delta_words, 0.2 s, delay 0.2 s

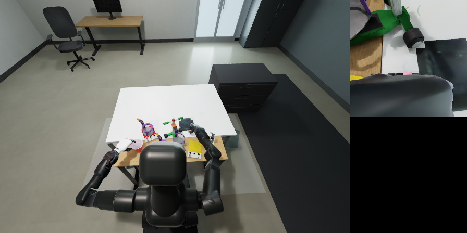R 130 1117 722, -64 77 1, 1 -1 100, 13, tips -53 96 164, -57 129 176, -50 91 113, -69 94 108, -86 95 101. L -338 1004 508, 18 96 23, 45 -29 84, 45, tips -5 113 152, -4 179 160, 16 107 102, 27 112 103, 43 113 105. Camera 1141, 0 78 63, 100 0 0

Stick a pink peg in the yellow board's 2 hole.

R right 3 up 22 tipaway 0 close 9 L right 0 open 5t500500500i500500500
